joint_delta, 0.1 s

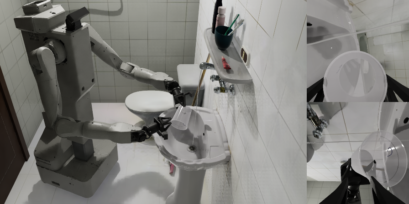R joints -27 -24 26 72 -123 -40 3, 754 -87 281, 59 81 7, 0 8 -100, 33. L joints 34 22 -28 -74 109 35 -17, 796 69 278, 64 -70 -32, 1 -41 91, 86. Torso joints -380. Camera 1198 -1404 1368, -32 76 -56, 92 38 0

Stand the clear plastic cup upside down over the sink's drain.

R514485496518493498487501 L531501463512454498456493
